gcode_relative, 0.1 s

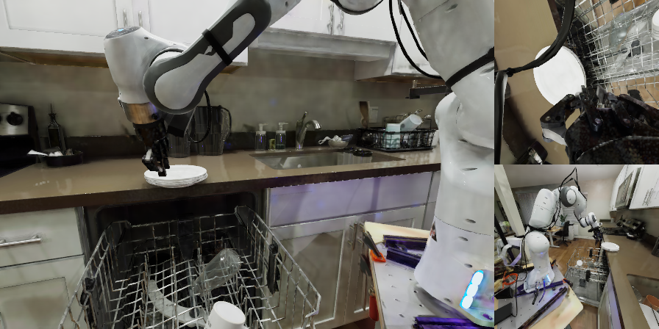R 690 6 80, 16 -43 -89, -30 84 -45, 26. Camera 235 527 245, 36 -91 -23, -93 -37 0

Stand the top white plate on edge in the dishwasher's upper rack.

G91 G1 X0.5 Y0.0 Z0.3 A0.0 B0.0 C0.0 S25.4
